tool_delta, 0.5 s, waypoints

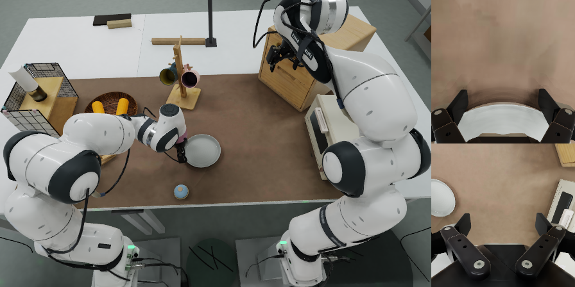R 254 631 702, -6 100 1, 98 5 19, 88. L -156 1023 556, 2 100 2, -11 -2 99, 88. Camera 1028, 0 86 51, 100 0 0

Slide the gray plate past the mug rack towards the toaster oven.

L424506506503504505500
